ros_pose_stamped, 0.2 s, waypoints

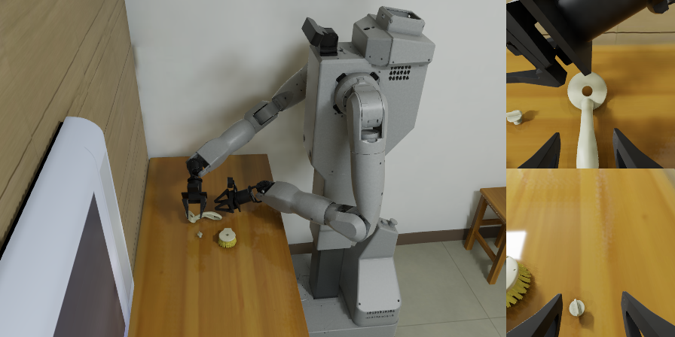R 600 80 100, 6 84 -54, 100 -7 1, 48. L 504 -4 82, 95 -3 -30, -4 -100 0, 43. Camera 536 1577 1343, -10 -82 -56, -99 12 0
right_pose: {position: {x: 0.5999, y: 0.0796, z: 0.1001}, orientation: {x: -0.641, y: -0.598, z: -0.354, w: 0.325}}
right_gripper: {position: 0.0482}
left_pose: {position: {x: 0.5036, y: -0.0036, z: 0.0819}, orientation: {x: 0.807, y: -0.013, z: 0.591, w: 0.011}}
left_gripper: {position: 0.0426}

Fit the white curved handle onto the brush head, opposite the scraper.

right_pose: {position: {x: 0.5980, y: 0.0818, z: 0.1002}, orientation: {x: -0.632, y: -0.608, z: -0.345, w: 0.334}}
right_gripper: {position: 0.0498}
left_pose: {position: {x: 0.5041, y: -0.0052, z: 0.0773}, orientation: {x: 0.805, y: -0.004, z: 0.594, w: 0.007}}
left_gripper: {position: 0.0434}
